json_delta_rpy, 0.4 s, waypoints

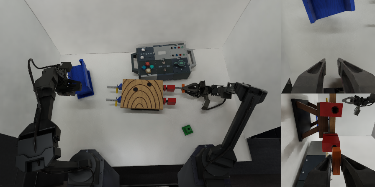R 386 -221 109, 9 100 -1, 0 1 100, 12. L 329 363 216, 0 0 -100, -8 -100 0, 18. Camera -20 32 1017, 39 -1 -92, -4 -100 -1

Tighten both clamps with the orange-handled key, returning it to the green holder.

{"right": {"position": {"x": 0.0, "y": 0.9, "z": 0.7}, "rotation": {"roll": 0.8, "pitch": 8.3, "yaw": 0.1}, "grip": 0.00}, "left": {"position": {"x": -0.1, "y": 0.0, "z": -0.1}, "rotation": {"roll": 0.0, "pitch": -0.1, "yaw": -0.1}}}
